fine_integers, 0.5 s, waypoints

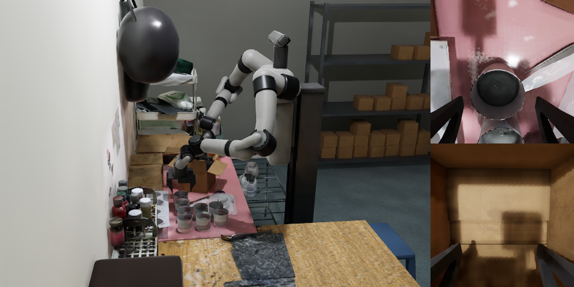R 325 -85 49, 13 34 -93, 94 -35 0, 73. L 414 116 78, -1 -26 -97, -100 3 1, 73. Camera 453 1796 897, -10 -93 -34, -99 11 0
32476,-8488,4883,-23801,-16536,-4517,7340,41444,11554,7768,20523,-21022,2609,7305

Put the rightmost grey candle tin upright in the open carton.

30812,-10094,4840,-22750,-17798,-4255,8019,41710,11404,6683,21859,-19833,2785,7376
